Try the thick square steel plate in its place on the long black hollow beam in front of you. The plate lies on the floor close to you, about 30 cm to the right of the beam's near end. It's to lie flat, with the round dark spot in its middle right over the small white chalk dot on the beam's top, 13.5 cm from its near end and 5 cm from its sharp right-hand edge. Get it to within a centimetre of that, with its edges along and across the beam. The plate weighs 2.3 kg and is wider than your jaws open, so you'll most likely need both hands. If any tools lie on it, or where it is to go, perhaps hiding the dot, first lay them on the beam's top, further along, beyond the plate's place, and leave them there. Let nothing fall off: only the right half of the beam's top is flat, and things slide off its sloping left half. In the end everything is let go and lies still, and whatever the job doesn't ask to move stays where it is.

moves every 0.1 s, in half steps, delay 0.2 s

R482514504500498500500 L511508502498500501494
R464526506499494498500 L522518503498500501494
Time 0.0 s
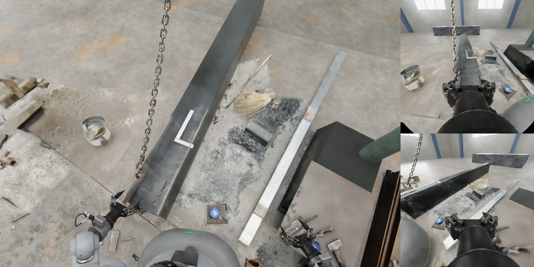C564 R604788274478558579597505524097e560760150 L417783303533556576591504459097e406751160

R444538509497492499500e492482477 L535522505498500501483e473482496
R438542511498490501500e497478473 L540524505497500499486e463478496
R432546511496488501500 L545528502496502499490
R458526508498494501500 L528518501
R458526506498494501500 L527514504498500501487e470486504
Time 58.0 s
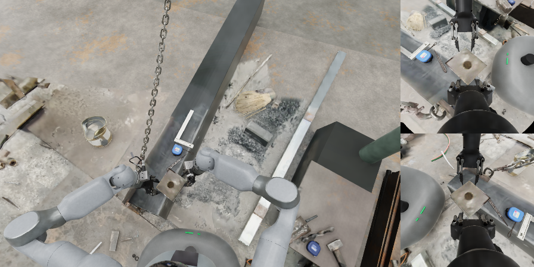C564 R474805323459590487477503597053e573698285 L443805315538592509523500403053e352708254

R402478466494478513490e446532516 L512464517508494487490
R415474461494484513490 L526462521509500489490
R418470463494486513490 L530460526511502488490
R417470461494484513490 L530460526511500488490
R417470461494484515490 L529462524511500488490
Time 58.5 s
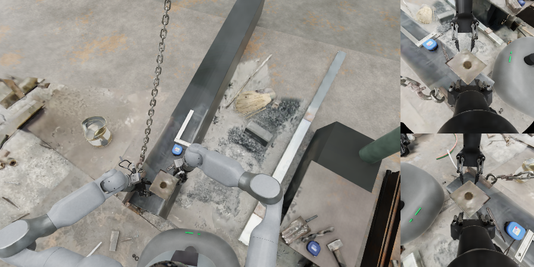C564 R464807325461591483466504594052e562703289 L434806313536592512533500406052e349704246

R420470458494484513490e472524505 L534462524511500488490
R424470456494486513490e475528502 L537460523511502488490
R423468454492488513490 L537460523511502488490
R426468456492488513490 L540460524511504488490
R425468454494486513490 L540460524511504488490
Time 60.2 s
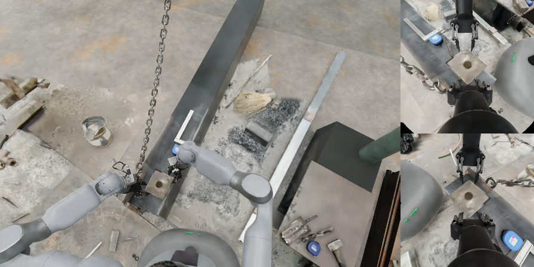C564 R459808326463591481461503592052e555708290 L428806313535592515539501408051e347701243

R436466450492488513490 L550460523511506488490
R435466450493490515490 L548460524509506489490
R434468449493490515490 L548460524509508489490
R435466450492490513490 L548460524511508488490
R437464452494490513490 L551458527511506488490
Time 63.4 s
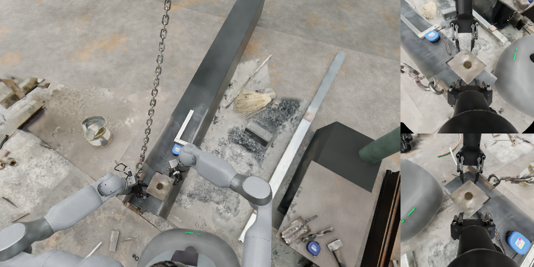C564 R459813325462591481462503592051e556713289 L429811312535593515538500408050e348702244

R438480449494490515490 L553474524511506488490
R438482449494490515490 L553476524511506488490
R445486451493490511490e488526496 L564466533514508485483e504504511
R434486444490490514480e484532495 L555472526512508485484
R413486426487488517485e479540494 L541478514507506489487
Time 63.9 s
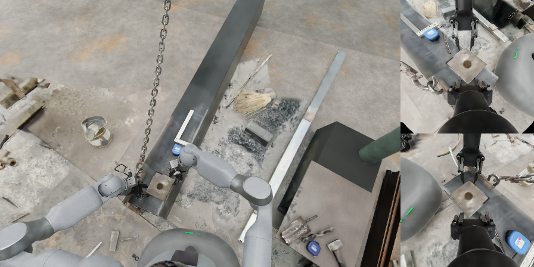C564 R462814328463591483462502593044e557714288 L430813314536592516537502407042e348703245

R400484416486486520494e473540496 L548474515506506487494e503504509
R398480412486486520500e472532499 L543474515507506489500
R390478406486484522500e470528500 L538476512506504492500
R394478413488486521500 L533480510504504494500
R361472389484482527500e463530502 L542476513506504492500e503506508
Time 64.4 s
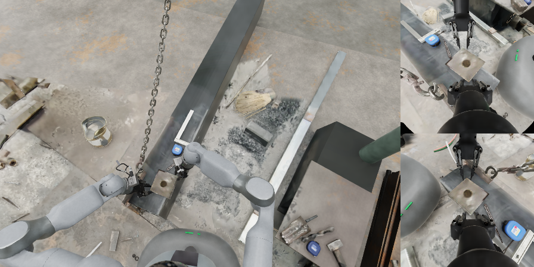C564 R467815331465593485464502593031e559715288 L431812314538591517537502407031e348703245

R401482413487484517500 L538478512506504492500
R500500500500500500500 L500500500500500500500
R500500500500500500500 L500500500500500500500
R468486475496496506500 L500488500
R471486478498496505500 L500488500
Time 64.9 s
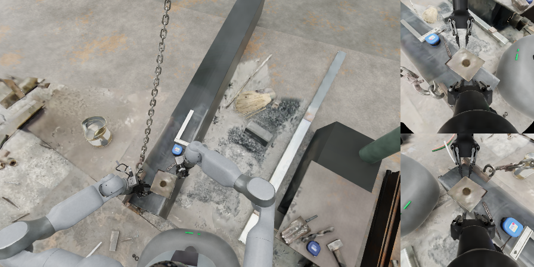C564 R467815332464592485466501594029e559716287 L431813314537591517537502407028e348703245

R489488493 L501490502
R490490495 L503492503
R490490495 L503492503
R490490495 L503494503
R492492494 L503494503
R492494496 L503496503
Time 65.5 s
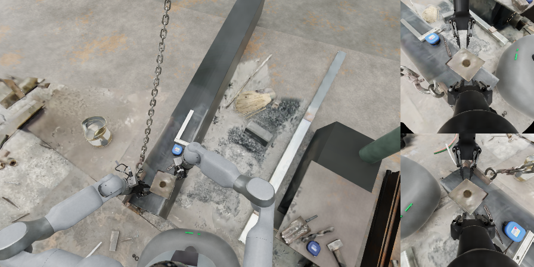C564 R465814330463592484464502593029e559716287 L430812313537591517537502407028e348702245

R492494496 L503496503
R492494496 L503496503
R491494492 L503496501
R490496491 L501498502
R489496487498502501500 L499500498500504500500
R487496481 L497500497
R485496480499502503500 L494502496500504500500
R483498476499502503500 L494504496500506500500
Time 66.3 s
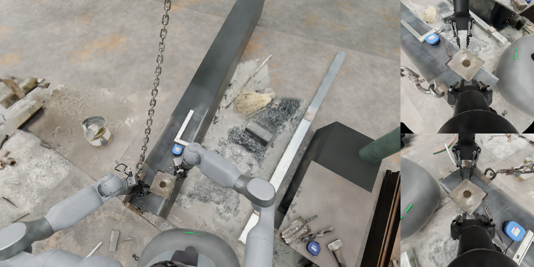C564 R464814329463592485466502594030e560716287 L430811313537591516536502407028e348702244

R485498474497502503500 L494504494
R482498472497502503500 L493506492500504500500
R481500470e508518493 L493506492
R481500470497502503500e506518494 L493508492500504500500
R482500472 L495508491
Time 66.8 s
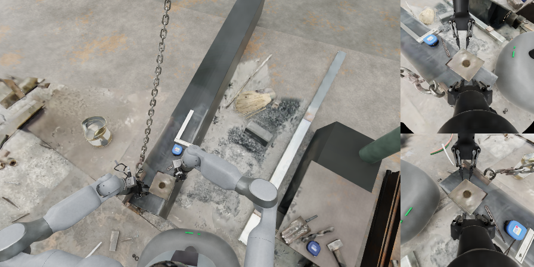C564 R464814328463592488470501595030e562717286 L429811313538591516532503405028e348701243

R483500470 L494508489
R483502468497500503500 L494508489498504501500
R483502468 L494510489
R485502474495498504500 L497508492
R485502475494496502500 L498508494
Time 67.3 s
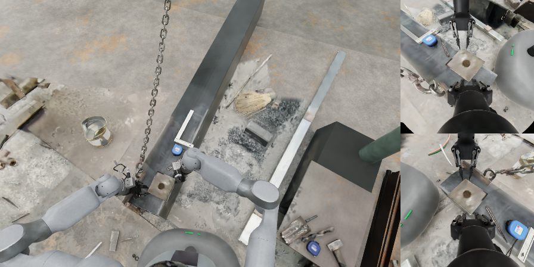C564 R463814326462592490473500596030e563718285 L428811312539591515529503404029e347701243

R485502475494496502500 L497508492
R485502475494496502500 L497508492
R485502475494496502500 L498508494
R485502475496496501500 L498508494
R485502475 L498508494
R484502478496496501500 L498508494
R484502478497496503500 L498508494
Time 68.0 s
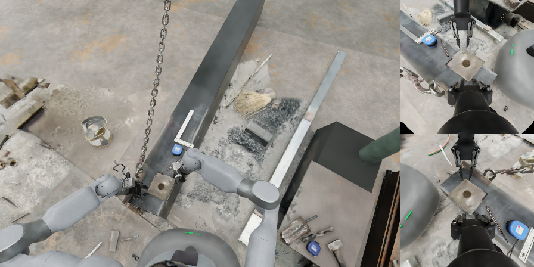C564 R463814326462592489473500596030e564719285 L428811312539591515529503404029e347701243

R486502477497496503500 L498508494
R485502475497496503500 L497508492
R485502474494496502500 L497508492
R484502472494496502500 L497508491
R483500470494496502500 L496508489
R484502472496496501500 L494508489
R485502474 L494508489
R489502480 L495508491
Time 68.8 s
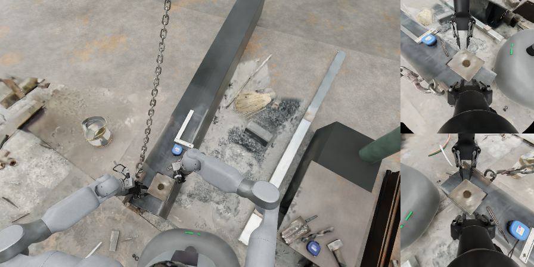C564 R463813325462592489473501596030e564719285 L427811311539591515529503404029e347700242

R495502485 L493508492
R499500490 L491508492
R502500495 L489508491
R511494501496498501509 L483500489498500501510
R516486505498500501509 L477492487499500503510
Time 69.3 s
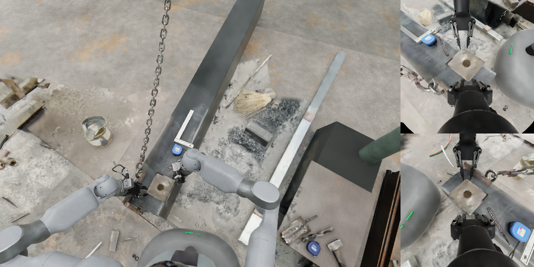C564 R462813324462592488472501596030e564718285 L427811311539591515529503404029e347699241

R530470513500502500524 L475474488497498503533
R539460521502502499520 L479460488497498503528
R547454526502502499533 L483446493499498503540
R549450526500502500524 L485440493498500501538
R541462522499502498535 L488464496500500500528
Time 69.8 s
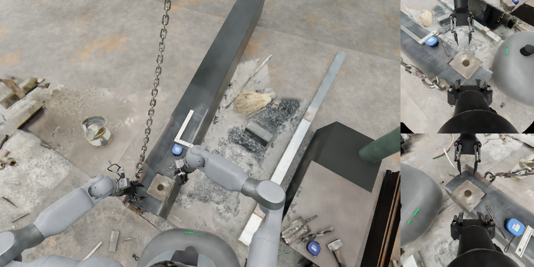C564 R468805326461591486471502596061e568714285 L423802309539591514529502404069e346696237

R529476518501502497524 L489494498499498503512
R520486510502500499515 L491508492
R518488511 L492508494
R517490511 L494508494
R514492510 L494508494
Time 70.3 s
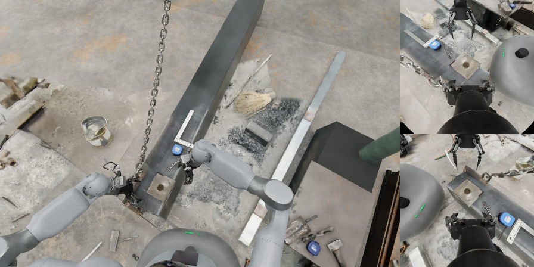C564 R474799328461591486470502595096e572710284 L423797309540591514529502404096e345693234

R516492509 L494508496
R515492507 L497506497
R513492508 L497504497
R511496507e503482501 L499504496
R509498508e501484502
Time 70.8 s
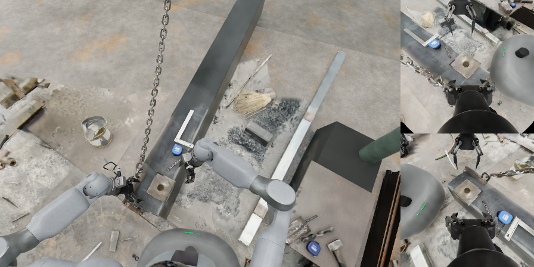C564 R475797329461591486470502595096e573708284 L422797309539591514529502404096e345693234

R511504509
R508506506
R508506506
R508506504
R506504504
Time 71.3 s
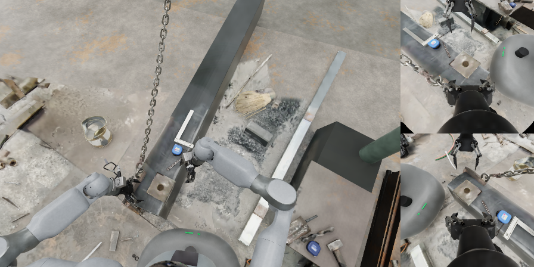C564 R476796329460591486471502596096e574706284 L422798308539591514529502404096e345693234

R505502502
R503502503
hold
hold
hold
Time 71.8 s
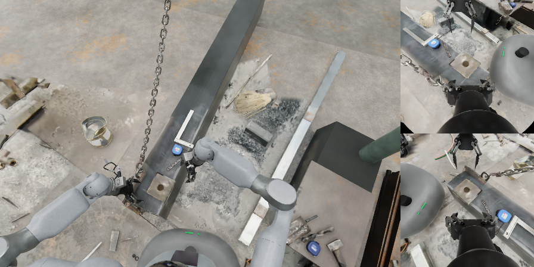C564 R477796330461591486471502596096e574706284 L422798308539591514529502404096e345693234

hold
hold
hold
hold
hold
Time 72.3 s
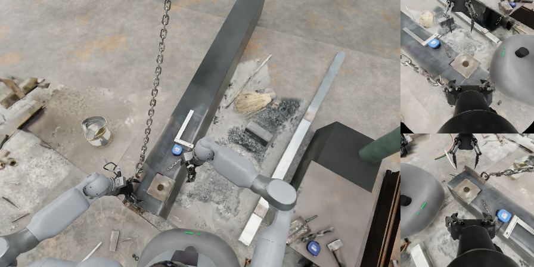C564 R477796330461591487471502596096e574706284 L422798308539591514529502404096e345693234

hold
hold
hold
hold
hold
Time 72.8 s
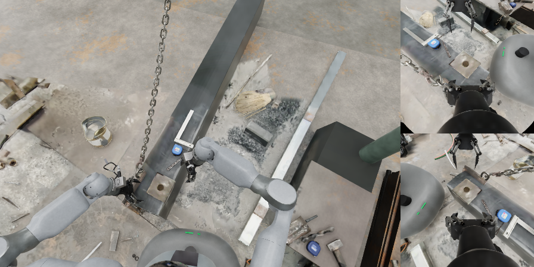C564 R477796330461591487471502596096e574706284 L422798308539591514529502404096e345693234

hold
hold
hold
hold
hold
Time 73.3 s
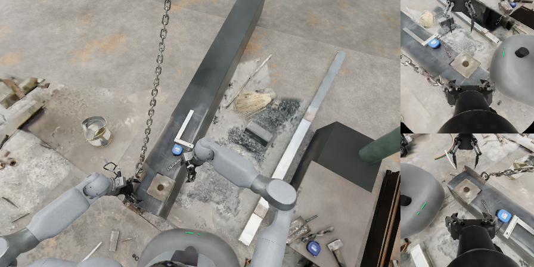C564 R477796330461591487471502596096e574706284 L422798308539591514529502404096e345693234

done
